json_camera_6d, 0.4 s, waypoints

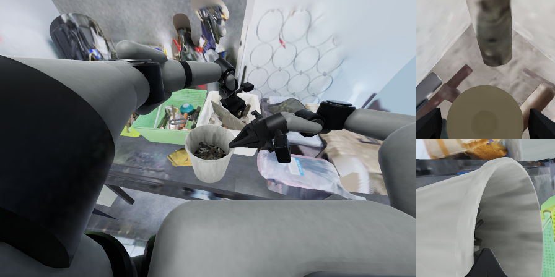R 67 16 358, -89 41 21, -46 -78 -43, 0. L 139 -123 638, 43 44 79, 50 62 -61, 54. Base. Camera 424, 0 -70 -72
{"right": {"position": [0.067, 0.016, 0.358], "rotation": [0.016, 0.474, -0.880, -0.463, -0.777, -0.427], "gripper": 0.000}, "left": {"position": [0.139, -0.123, 0.638], "rotation": [0.754, -0.655, -0.047, 0.496, 0.616, -0.612], "gripper": 0.054}, "base": [0.000, 0.000, 0.000]}

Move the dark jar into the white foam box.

{"right": {"position": [0.071, 0.009, 0.352], "rotation": [-0.003, 0.473, -0.881, -0.487, -0.770, -0.412], "gripper": 0.000}, "left": {"position": [0.137, -0.132, 0.629], "rotation": [0.754, -0.655, -0.045, 0.497, 0.615, -0.612], "gripper": 0.055}, "base": [0.000, 0.000, 0.000]}
